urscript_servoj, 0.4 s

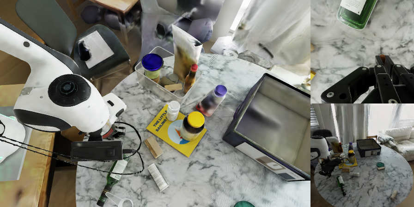R joints -10 5 5 -153 2 158 -96, 412 -37 55, -1 0 -100, -100 4 1, 11. Camera 561 -215 661, 4 45 -89, 100 -7 0
servoj([-0.1710, 0.0850, 0.0810, -2.6722, 0.0431, 2.7570, -1.6781])
rq_move(223)

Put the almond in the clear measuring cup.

servoj([-0.2461, 0.0494, 0.0145, -2.5967, 0.0477, 2.6454, -1.7388])
rq_move(254)
